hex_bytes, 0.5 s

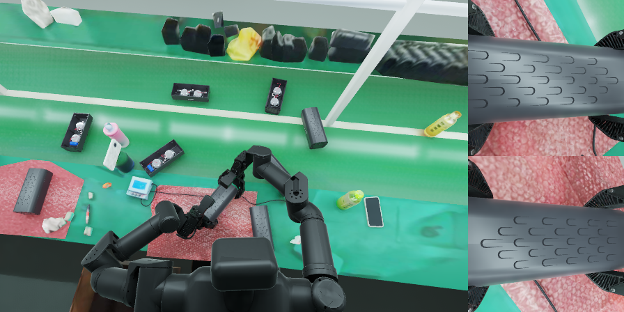R -39 1239 334, -28 89 -37, -79 1 61, 93. L -129 1237 220, 24 92 31, 79 0 -61, 93. Camera 1280, 0 92 40, 100 0 0

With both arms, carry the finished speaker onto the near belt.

80B7FE7EC8008008006088087FF7E9800800800621
